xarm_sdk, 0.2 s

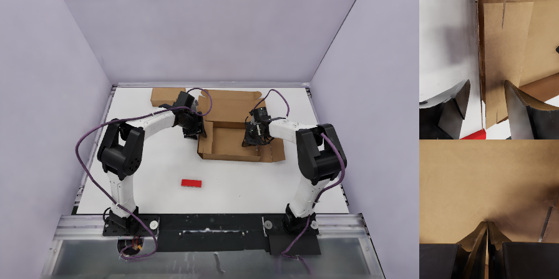R 366 -164 19, 36 25 -90, -5 -96 -29, 0. L 382 49 63, 28 -44 -85, -5 -89 45, 48. Camera -108 13 853, 51 -1 -86, 0 -100 1
right.set_servo_cartesian([365.6, -164.1, 19.1, -162.1, -19.5, -8.9])
right.set_gripper_position(0)
left.set_servo_cartesian([382.3, 49.4, 62.5, 152.4, -15.7, 4.9])
left.set_gripper_position(453)

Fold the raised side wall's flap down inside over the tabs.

right.set_servo_cartesian([361.6, -165.9, 13.2, -163.3, -18.3, -8.4])
left.set_servo_cartesian([380.4, 40.1, 58.4, 159.8, -16.9, 4.9])
left.set_gripper_position(416)
